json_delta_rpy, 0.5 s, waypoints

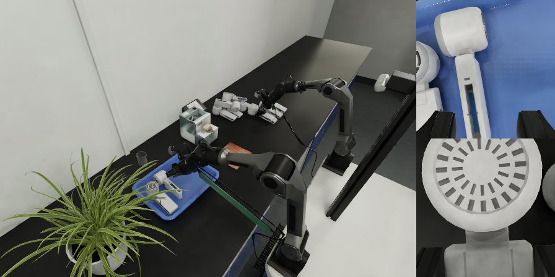R 474 -350 84, 48 1 -87, 0 -100 -1, 44. L 479 320 134, 56 -3 -83, -26 -96 -14, 35. Camera 0 741 842, 48 -60 -64, -78 -62 0

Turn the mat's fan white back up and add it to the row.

{"right": {"position": {"x": 2.0, "y": -1.7, "z": 2.0}, "rotation": {"roll": -0.2, "pitch": -0.5, "yaw": -0.1}, "grip": 0.00}, "left": {"position": {"x": 5.1, "y": 27.0, "z": -3.4}, "rotation": {"roll": -8.2, "pitch": 0.9, "yaw": 9.5}, "grip": 0.37}}
